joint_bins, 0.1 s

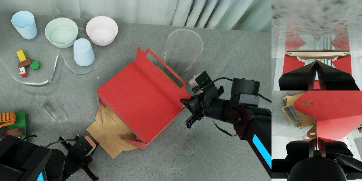R joints -8 107 67 -18 -41 -35, 439 -203 165, 47 59 -66, -67 72 17, 3. L joints -19 133 27 76 24 15, 334 60 29, 59 -65 -48, 74 67 0, 0. Camera 168 6 853, 40 -9 -91, -2 -100 8

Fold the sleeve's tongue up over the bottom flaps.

128 128 128 128 128 128 0 126 128 132 122 126 127 0
